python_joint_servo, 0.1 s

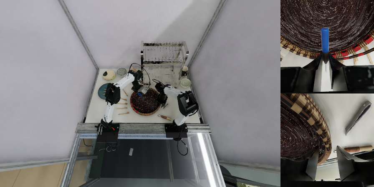R joints 26 97 59 -55 1 53, 212 -176 47, -4 -4 -100, -45 -89 5, 40. L joints -34 128 113 -77 20 92, 340 50 93, -21 -26 -94, -81 59 2, 13. Camera -190 -4 979, 50 2 -87, 1 -100 -2
right.servo_j([0.449, 1.696, 1.028, -0.954, 0.018, 0.919])
right.gripper.move(0.040)
left.servo_j([-0.597, 2.225, 1.965, -1.346, 0.341, 1.607])
left.gripper.move(0.013)

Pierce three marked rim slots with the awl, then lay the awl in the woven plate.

right.gripper.move(0.000)
left.gripper.move(0.000)
